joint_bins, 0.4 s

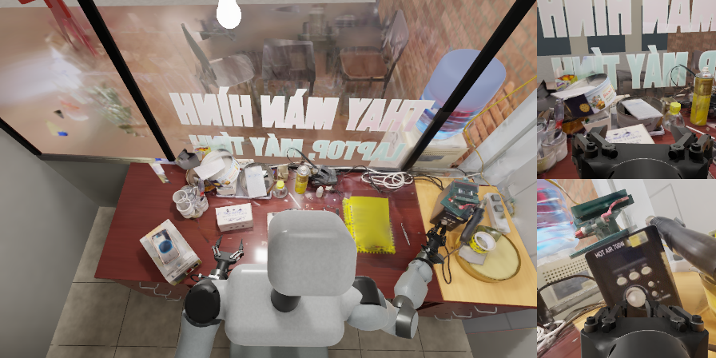R joints 113 -56 -125 44 59 22 -19, 433 -810 76, 80 -59 -8, -58 -74 -34, 28. L joints 125 -75 -37 -137 -9 -3 2, 297 211 239, 95 -16 -26, -17 -99 -1, 89. Camera -120 22 1423, 52 3 -86, 2 -100 -2

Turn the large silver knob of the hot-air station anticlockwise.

121 148 78 125 21 156 217 0 128 128 128 128 128 128 128 255
